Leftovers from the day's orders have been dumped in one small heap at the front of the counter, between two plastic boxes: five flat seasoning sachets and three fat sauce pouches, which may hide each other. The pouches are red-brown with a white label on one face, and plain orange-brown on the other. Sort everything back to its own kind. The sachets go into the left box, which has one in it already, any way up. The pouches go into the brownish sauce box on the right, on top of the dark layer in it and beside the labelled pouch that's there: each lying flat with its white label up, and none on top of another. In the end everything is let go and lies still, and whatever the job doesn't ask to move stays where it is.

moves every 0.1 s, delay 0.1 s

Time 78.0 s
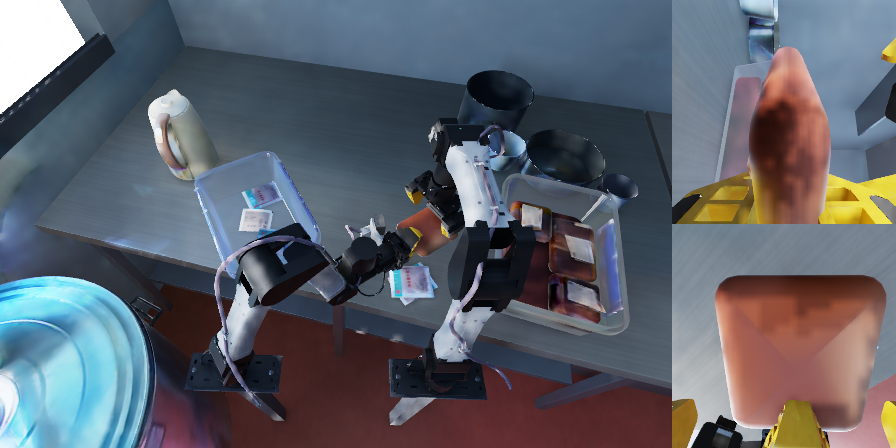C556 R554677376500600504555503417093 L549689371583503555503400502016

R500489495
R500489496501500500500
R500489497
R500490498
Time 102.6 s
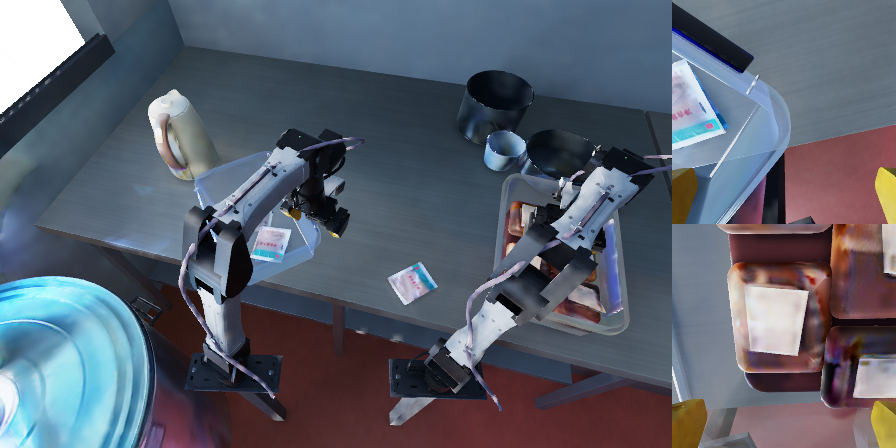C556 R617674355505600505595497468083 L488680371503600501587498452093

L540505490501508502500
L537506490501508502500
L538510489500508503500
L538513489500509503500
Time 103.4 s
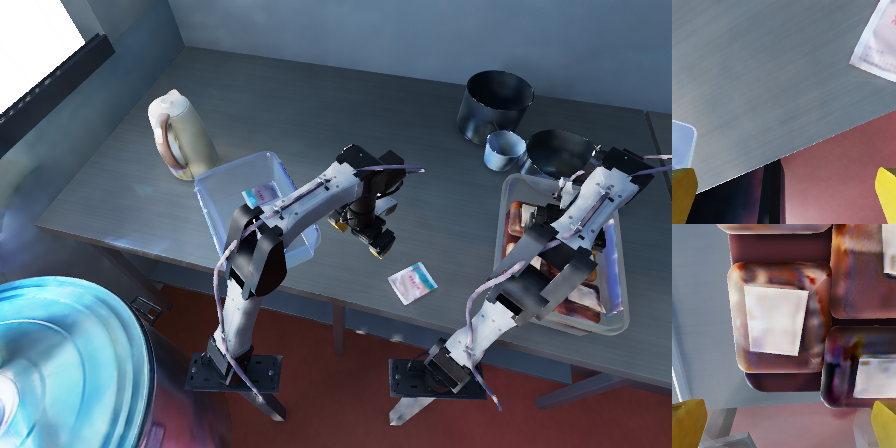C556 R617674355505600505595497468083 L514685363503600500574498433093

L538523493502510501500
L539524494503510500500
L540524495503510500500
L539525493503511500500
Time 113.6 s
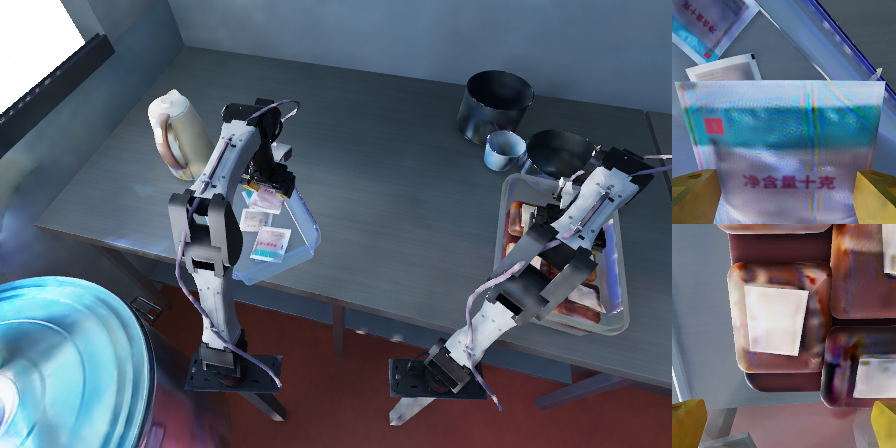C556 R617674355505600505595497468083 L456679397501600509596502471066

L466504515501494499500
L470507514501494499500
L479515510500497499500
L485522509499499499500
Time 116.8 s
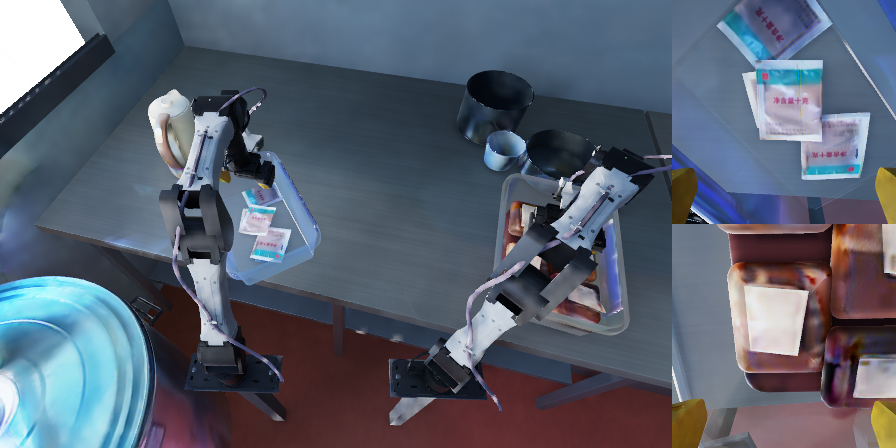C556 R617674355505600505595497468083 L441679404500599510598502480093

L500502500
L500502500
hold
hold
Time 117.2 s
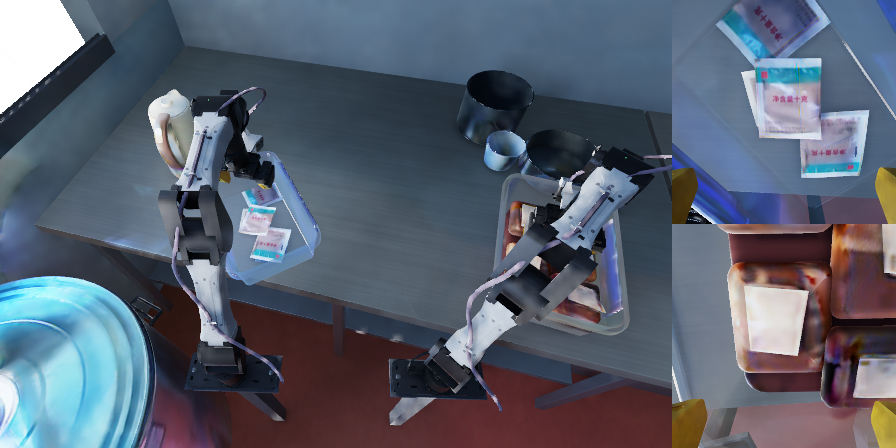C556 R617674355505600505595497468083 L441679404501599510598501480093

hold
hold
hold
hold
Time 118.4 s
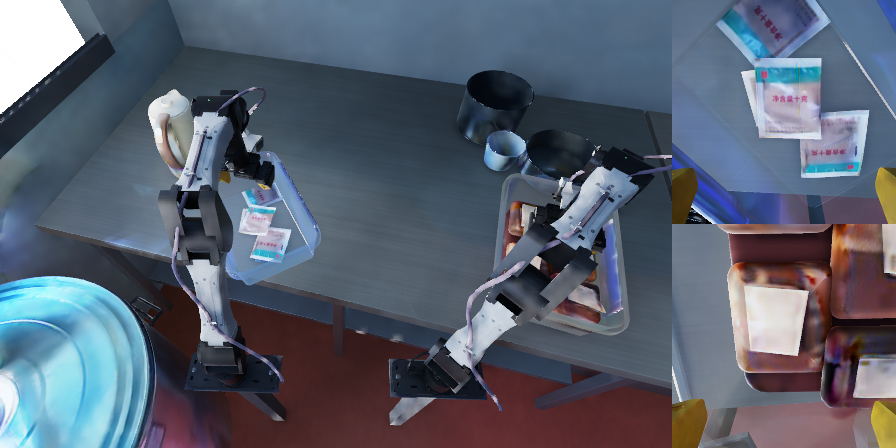C556 R617674355505600505595497468083 L441679404501599510598501480093

done
